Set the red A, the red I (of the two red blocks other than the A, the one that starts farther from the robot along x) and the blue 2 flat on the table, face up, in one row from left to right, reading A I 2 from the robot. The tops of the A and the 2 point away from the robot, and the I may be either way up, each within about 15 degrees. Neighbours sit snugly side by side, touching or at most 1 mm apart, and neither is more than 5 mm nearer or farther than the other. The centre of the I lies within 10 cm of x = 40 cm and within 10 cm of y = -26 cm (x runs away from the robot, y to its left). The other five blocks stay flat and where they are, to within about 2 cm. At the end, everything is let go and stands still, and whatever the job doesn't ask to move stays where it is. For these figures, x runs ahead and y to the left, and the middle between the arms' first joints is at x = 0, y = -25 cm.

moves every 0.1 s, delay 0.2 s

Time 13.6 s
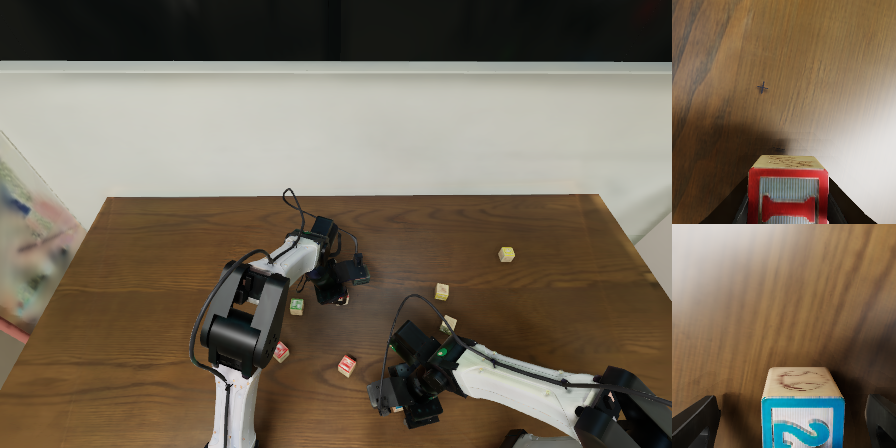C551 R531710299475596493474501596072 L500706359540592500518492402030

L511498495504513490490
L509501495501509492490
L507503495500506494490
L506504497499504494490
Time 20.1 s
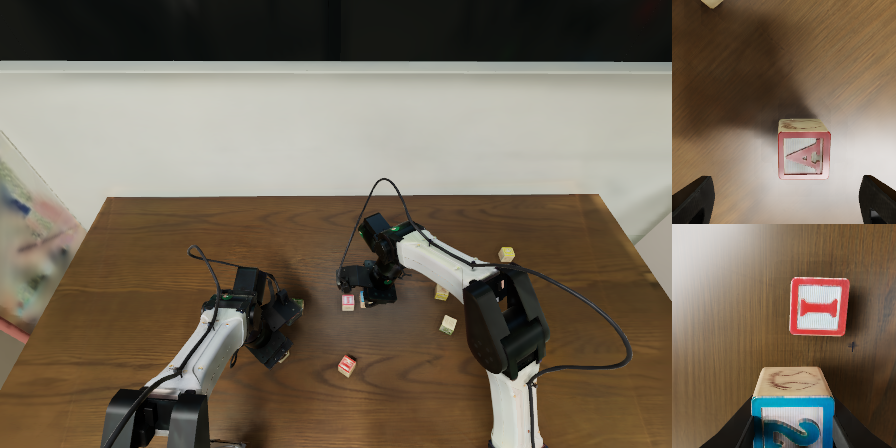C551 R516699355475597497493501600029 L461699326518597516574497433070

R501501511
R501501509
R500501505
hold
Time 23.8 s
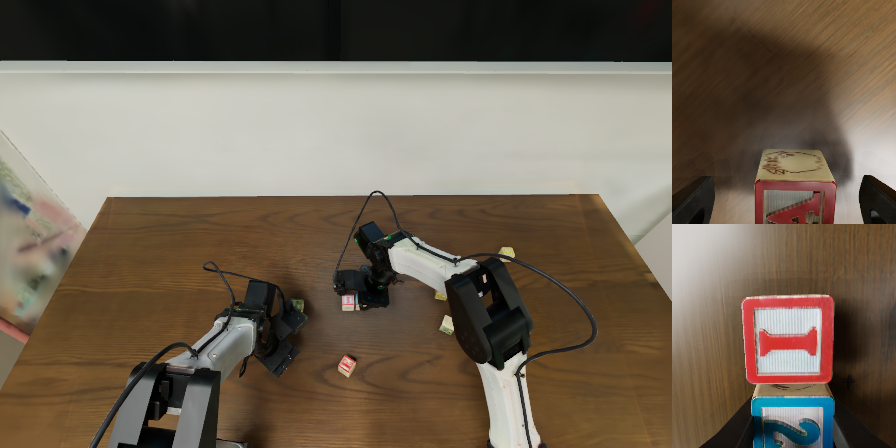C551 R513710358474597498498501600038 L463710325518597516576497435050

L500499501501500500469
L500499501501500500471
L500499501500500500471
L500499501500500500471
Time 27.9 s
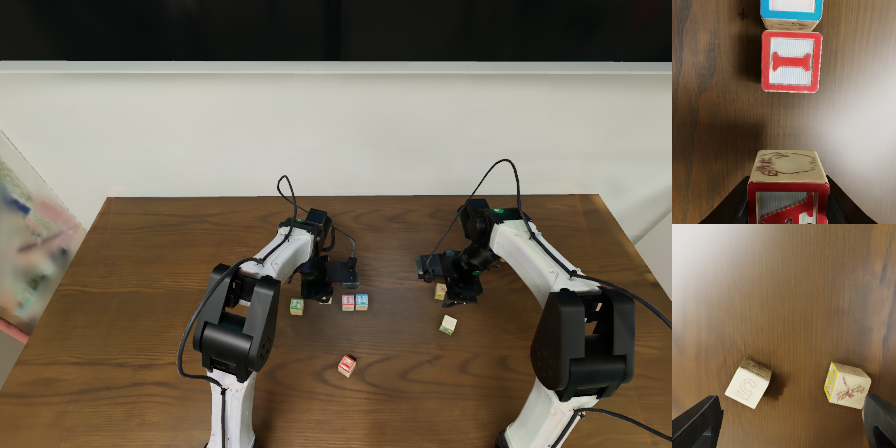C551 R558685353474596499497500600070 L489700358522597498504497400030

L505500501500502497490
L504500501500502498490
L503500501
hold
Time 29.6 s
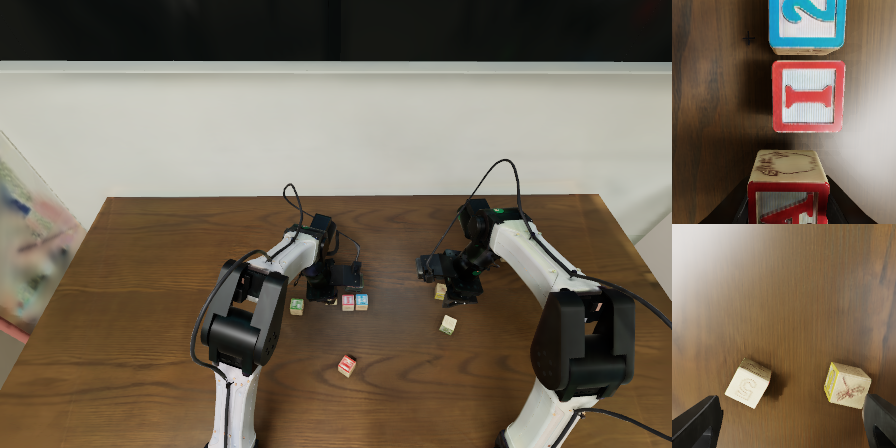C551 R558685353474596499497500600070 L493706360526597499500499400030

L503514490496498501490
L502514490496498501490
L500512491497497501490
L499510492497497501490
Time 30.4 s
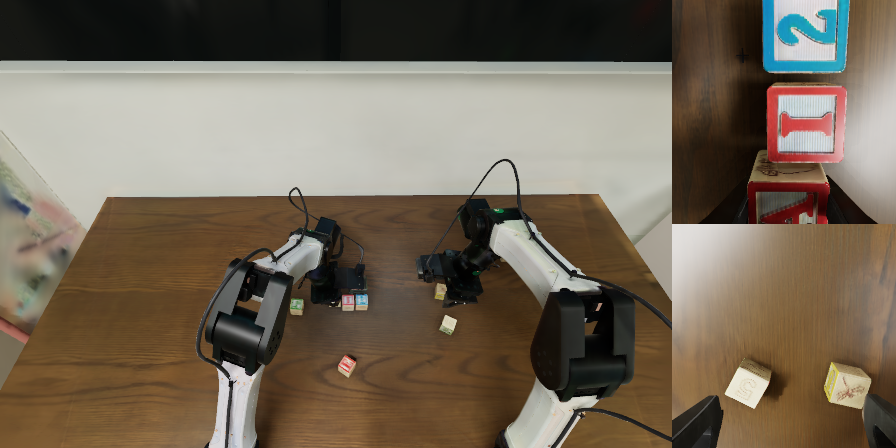C551 R558685353474596499497500600070 L495708360526597499500499400030

L497507494498498501490
L498504497
L498502498
L498501499
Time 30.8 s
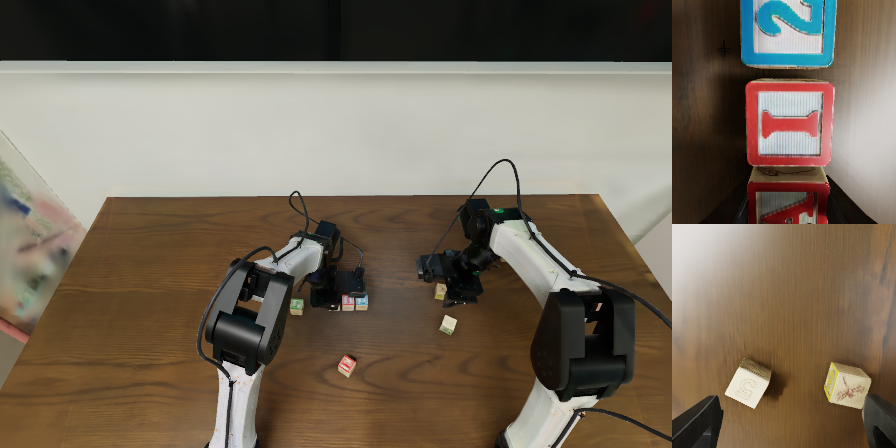C551 R558685353474596499497500600070 L495710358525597497502497400030

L498501498
L498501498
L498501498
L499501498
L499501498
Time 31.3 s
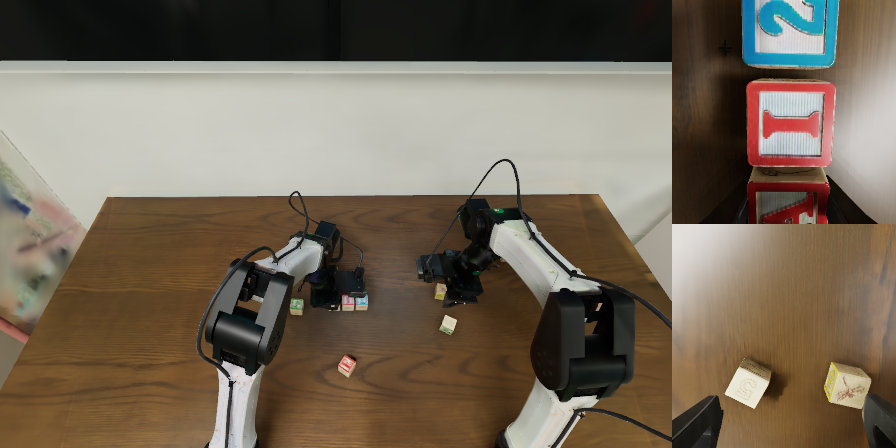C551 R558685353474596499497500600070 L495710358526597497502497400030

L498501499
L499501498
L499501499
L501501499
L503502499
L504502499
L506502499
L508502499
L510502499
L511502499
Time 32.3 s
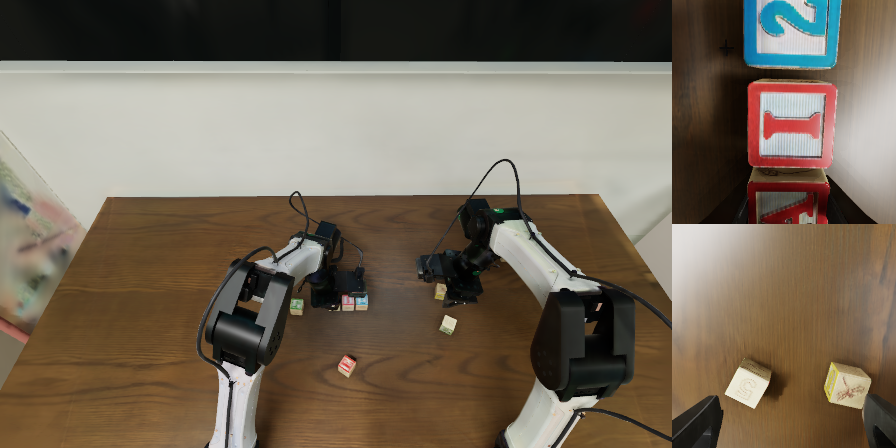C551 R558685353474596499497500600070 L495710358525597498503497400030

L513502499
L512502499
L511502499
L510502500
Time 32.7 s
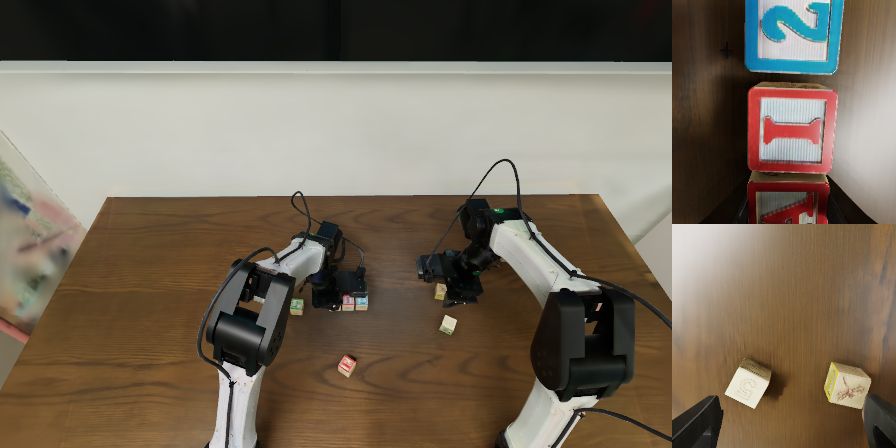C551 R558685353474596499497500600070 L496710358524597498504497400030

L507502501
L507502501
L506502502
L505502502
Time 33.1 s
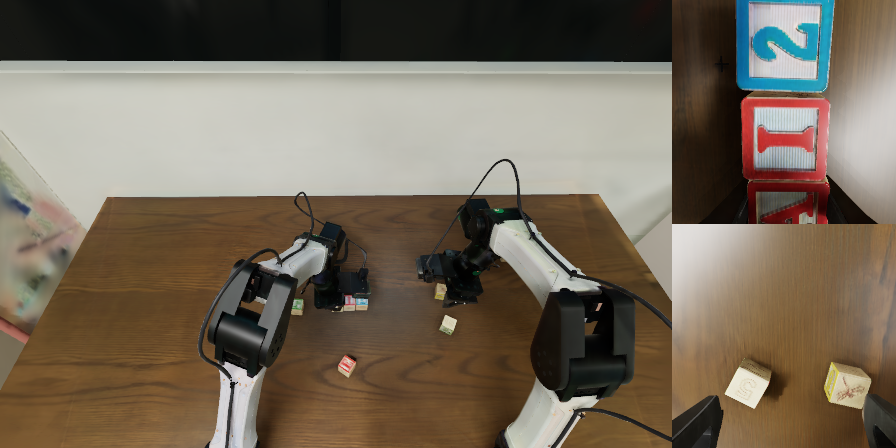C551 R558685353474596499497500600070 L497710357524597498503497400030

L503502501
L501502500
hold
hold
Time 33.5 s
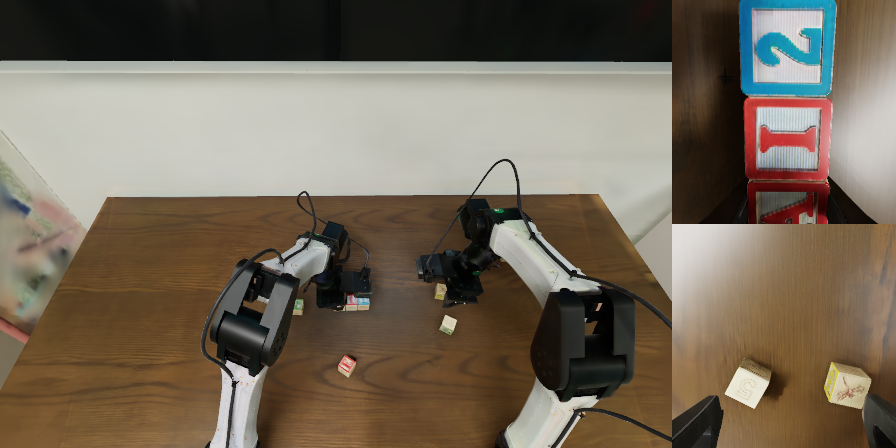C551 R558685353474596499497500600070 L498710358525597498502497400030

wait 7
L500502500499500500540
L501502500499501500540
L500500500499500500532
L499498505
L498498505
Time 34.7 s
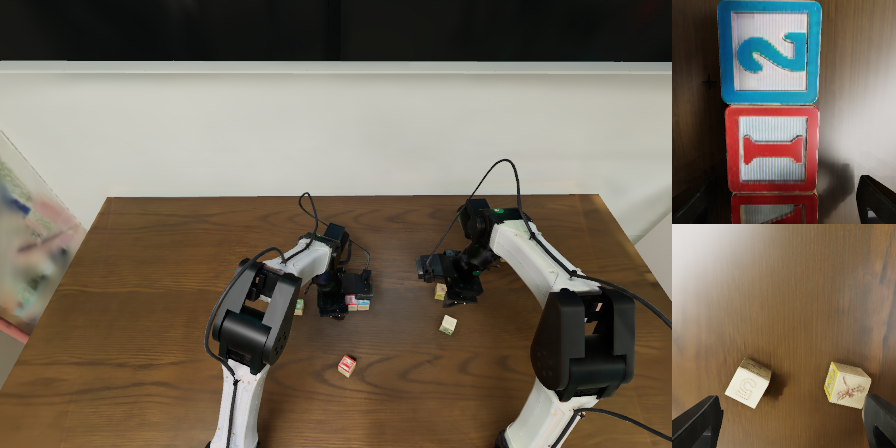C551 R558685353474596499497500600070 L499711356525597495502495400069

L498498505
L498498504
L499492506
L500487509
L501477510
L502468510
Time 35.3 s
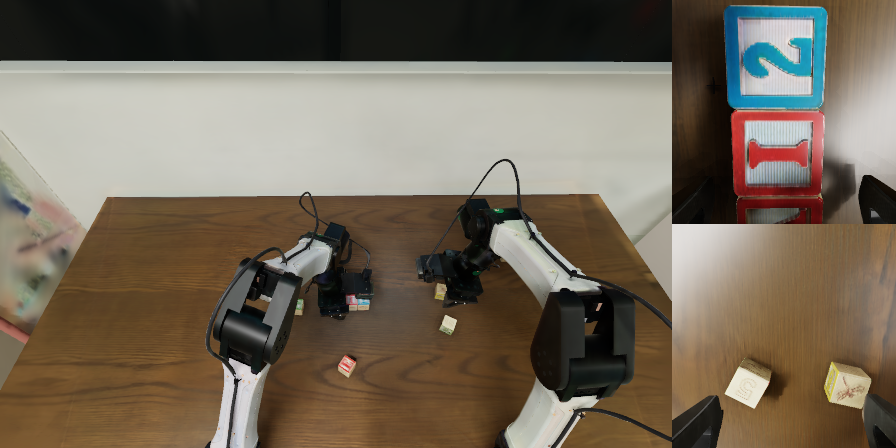C551 R558685353474596499497500600070 L499711357525597495502495400070

L501458509504500499500
L499453505504500499500
L497454505505500499500
L497454509507500498500
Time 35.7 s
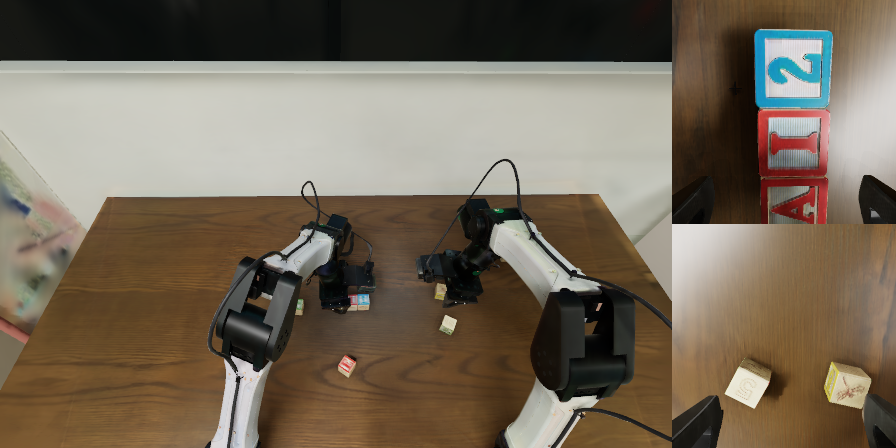C551 R558685353474596499497500600070 L499705358523597491502491400070

L498459510508500497500
L498465508508500497500
L498469506507500498500
L497469506507500498500
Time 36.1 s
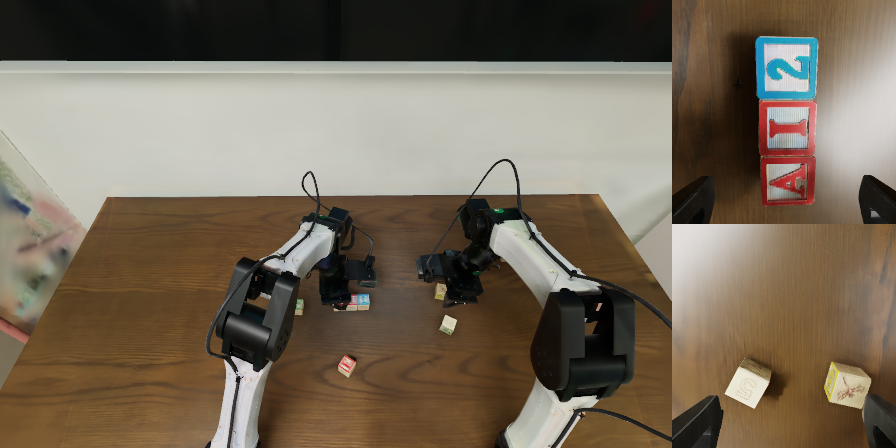C551 R558685353474596499497500600070 L499701358523597491502490400070

L497470506507500498500
L498470507508500498500
L498473507507500498500
L498480505505500498500
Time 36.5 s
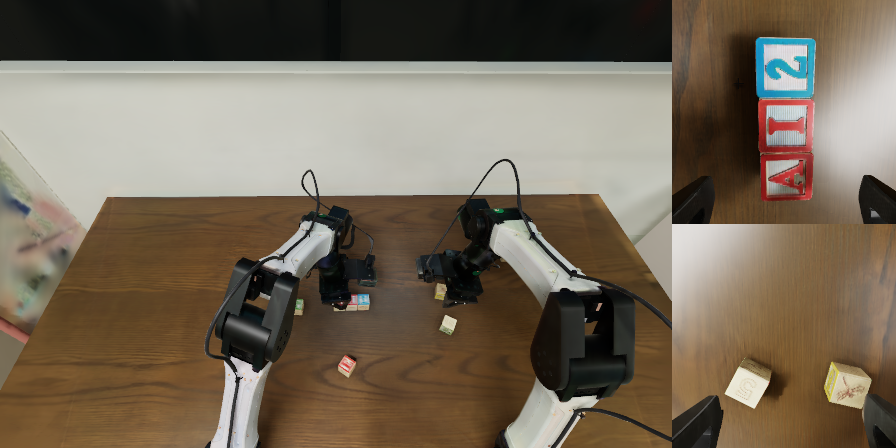C551 R558685353474596499497500600070 L499699358524597492502492400070

L497490502
L498499500
L499502499
L500502499
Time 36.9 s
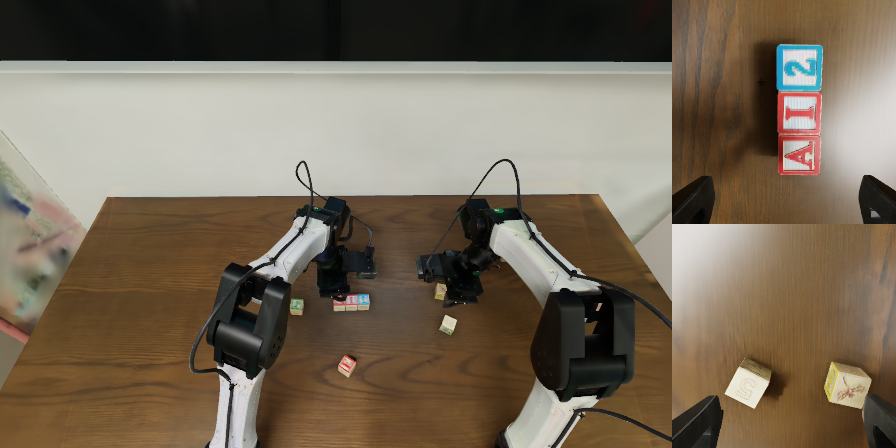C551 R558685353474596499497500600070 L499693360525597497502497400070

L500502499
L500502499
L500502499
L500502499
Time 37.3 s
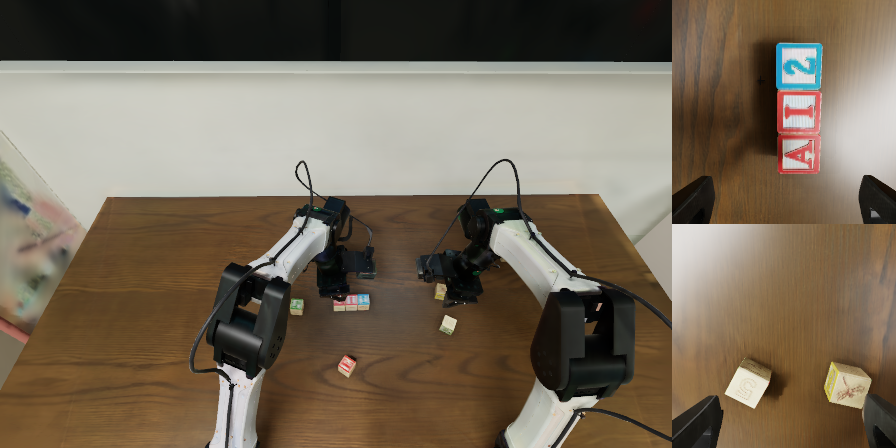C551 R558685353474596499497500600070 L499693360525597497502497400070

L500502499
L500502499
L500502499
L500502499
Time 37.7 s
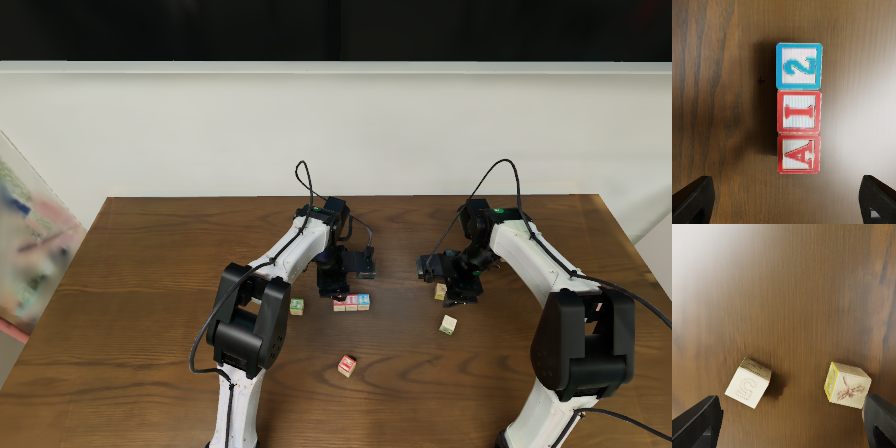C551 R558685353474596499497500600070 L499693360525597497502497400070

L500502499
L500502499
L500502499
L500502499
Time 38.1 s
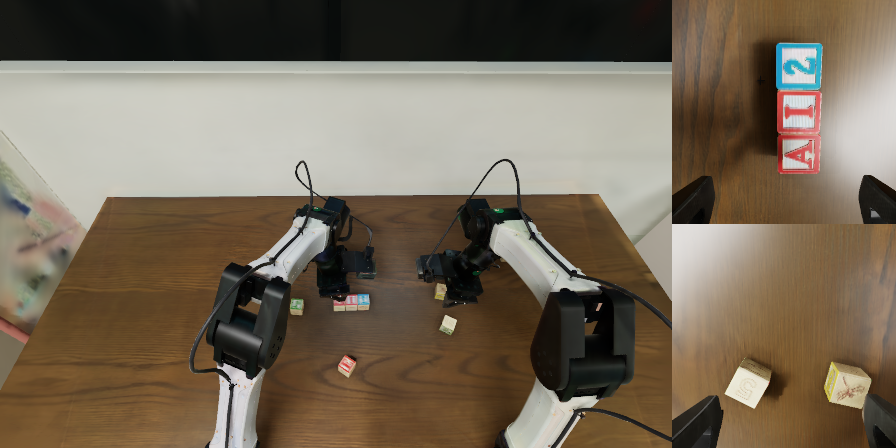C551 R558685353474596499497500600070 L499693360525597497502497400070

L500502499
done
